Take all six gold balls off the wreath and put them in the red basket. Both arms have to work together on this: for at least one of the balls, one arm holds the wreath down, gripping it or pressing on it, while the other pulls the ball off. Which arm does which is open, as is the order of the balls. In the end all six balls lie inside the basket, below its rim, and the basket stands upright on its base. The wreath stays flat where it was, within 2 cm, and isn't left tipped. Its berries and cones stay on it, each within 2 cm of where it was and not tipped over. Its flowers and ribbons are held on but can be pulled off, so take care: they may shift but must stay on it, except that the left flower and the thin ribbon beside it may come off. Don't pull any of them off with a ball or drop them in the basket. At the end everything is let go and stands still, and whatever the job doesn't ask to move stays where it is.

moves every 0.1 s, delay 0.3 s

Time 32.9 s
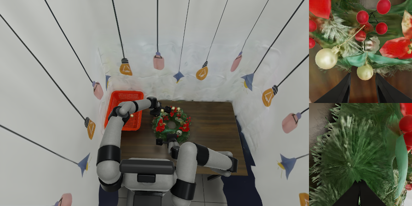C559 R523800363492573567499432574000e586720297 L500790399510599497479499402033e454685344

R499511489496499500500 L500501500500501500488
R500511489496500500500 L499501499500500500492
R500511489496500500500 L499497499500500500492
R500511489496500500500 L499493500500501500492
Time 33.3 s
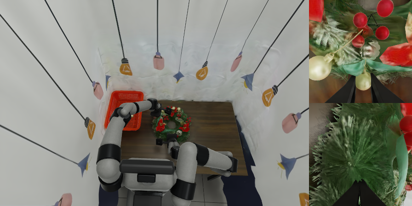C559 R523800363492573568499432574000e586720297 L501792398510599497478499402019e454687344

R500511489496500500500 L497484500
R500511489495499500500 L496475501
R500511489496499500500 L495468502
R500511489496500500500 L495467500
R501511489496500500500 L495479499
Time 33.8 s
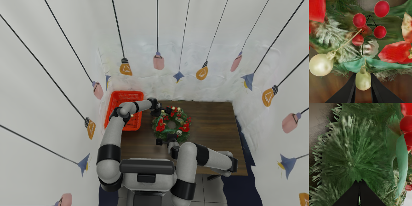C559 R523800363492573568499432574000e586720297 L501788399510599498476501403019e454683343

R500511489496500500500 L496492499
R500511489496500500500 L498499496
R500511489496500500500 L499500495
R500511489496500500500 L499500496
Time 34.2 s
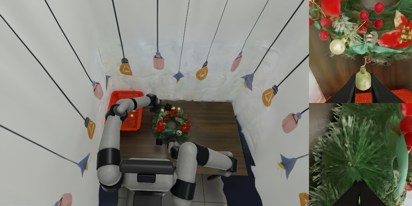C559 R523800363492573567499432574000e586720297 L500779400510600500476502403019e452677342

R500511489496500500500 L498500496
R499511489496500500500 L498500497
R499511489496500500500
R500511489496499500500
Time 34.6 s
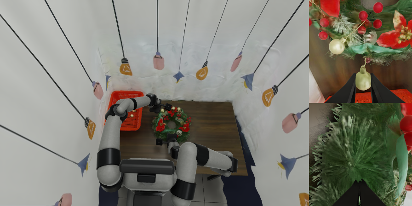C559 R523800363492573567499432574000e586720297 L499779399510599498476501403019e452677342

R501511488496500500500
R500511489496500500500
R499511489496500500500
R499511489496500500500 L488499503500497499490
R500511489496500500500 L475499507501494499490
R501511488496500500500 L464497512502492499490
R501511488496500500500 L463496514503492499490
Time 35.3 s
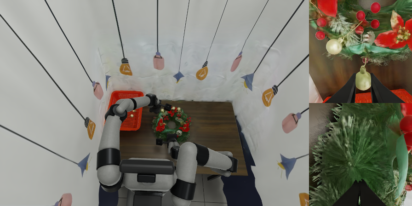C559 R523800363492573567499432574000e586720297 L499780398511599497478499403019e450677342

R499511489496499500500 L473496511503495499490
R499511489496499501500 L474497509503495499490
R500511489496500500500 L471496510503494498490
R501511489496500500500 L475497510503495499490
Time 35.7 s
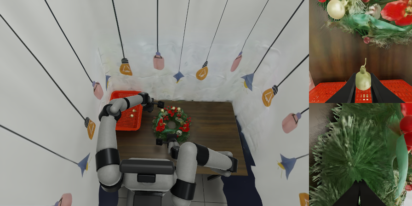C559 R523800363492573567499432574000e586720297 L484779402511599498489500401019e443676341

R500511489496500500500 L470497512503495499490
R500511489496500500500 L469496512503494498490
R500511489496500500500 L473497511503494499490
R500511489496500500500 L468497513503493500490
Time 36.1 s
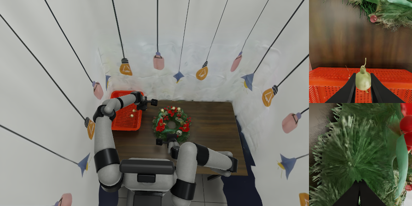C559 R523800363492573567499432574000e586720297 L475778405513599500495501400019e438675340

R500511489496500500500 L468497512503494499490
R500511489496500500500 L475499509502495498490
R499511489496500500500 L471504509502494499490
R499511489496500500500 L469509509502493499490
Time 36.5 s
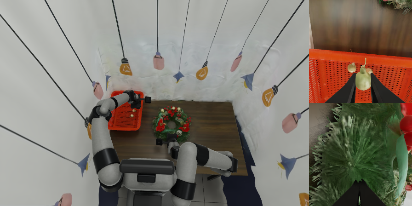C559 R523800363492573567499432574000e586720297 L464777409515599504503503400019e433675339

R500511489496500500500 L476509508502495499490
R501511488496500500500 L479517507502497499490
R501511488496500500500 L483526508
R499511489496499500500 L487525505
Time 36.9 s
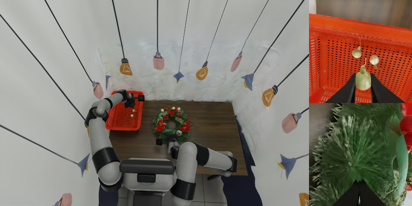C559 R523800363492573567499432574000e586720297 L452779412515599506512504401019e430677339

R499511489496499501500 L495526502
R500511489496500500500 L503524504
R501511489496500500500 L504523505
R500511489496500500500 L502520502
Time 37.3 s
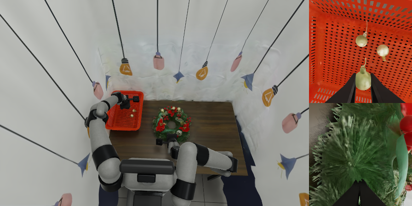C559 R523800363492573568499432574000e586720297 L445788413516599506514504401019e429684340

R500511489496500500500 L501515503
R500511489496500500500 L502511504
R500511489496500500500 L503510504
R500511489496500500500 L503509503
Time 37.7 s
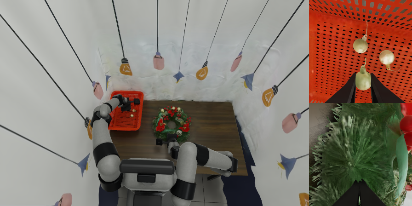C559 R523800363492573568499432574000e586720297 L446796413516599506514504401019e431690341

R500511489496500500500 L502508503
R499511489496500500500 L502508504
R499511489496500500500 L501508504
R500511488495500500500 L502505503
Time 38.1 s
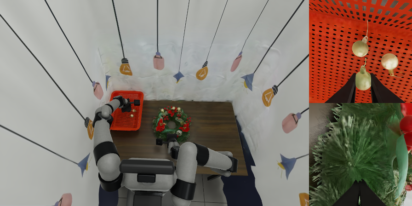C559 R523800363492573568499432574000e586720297 L446799413516599506514504401019e433693341

R501511488495500500500 L503503503502500500517
R500511488496500500500 L502501504502500500517
R499511489496499500500 L502500504502501500513
R499511489496499501500 L502500503
